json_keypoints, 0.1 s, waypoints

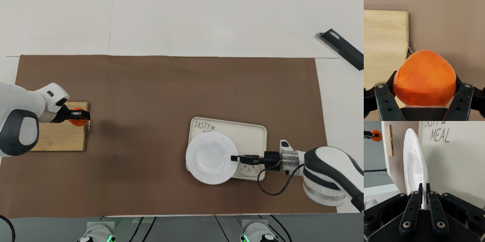R 413 -239 93, 3 86 -50, 2 -50 -86, 9. L 584 422 111, 2 -2 -100, 3 -100 2, 71. Camera 473 0 757, 15 -2 -99, 0 -100 2
{"right": {"points": [409.1, -342.7, 153.3, 412.8, -231.7, 105.7, 413.4, -246.1, 80.7]}, "left": {"points": [581.7, 423.7, 231.0, 585.4, 376.4, 111.8, 582.6, 467.0, 110.2]}}

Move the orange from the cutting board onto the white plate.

{"right": {"points": [443.5, -418.9, 149.8, 445.3, -309.3, 99.9, 445.1, -319.1, 82.5]}, "left": {"points": [550.0, 331.7, 234.9, 552.0, 304.0, 115.5, 556.9, 354.0, 114.5]}}
